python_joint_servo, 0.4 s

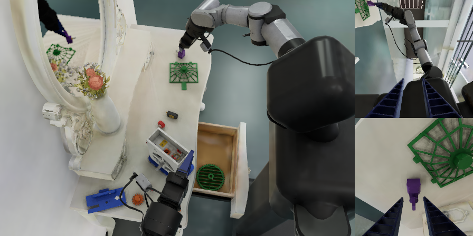R joints -35 -73 36 -44 90 -51 -90, 390 -648 68, 24 -13 -96, 46 89 -1, 40. L joints -80 77 -92 -101 16 -64 -57, 287 28 375, -22 -98 0, 0 0 100, 36. Camera 280 334 1124, 7 -49 -87, -99 -14 0
right.servo_j([-0.605, -1.278, 0.632, -0.762, 1.575, -0.893, -1.570])
right.gripper.move(0.040)
left.servo_j([-1.397, 1.347, -1.602, -1.768, 0.275, -1.118, -0.991])
left.gripper.move(0.036)

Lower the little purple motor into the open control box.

right.servo_j([-0.651, -1.220, 0.634, -0.654, 1.576, -0.892, -1.636])
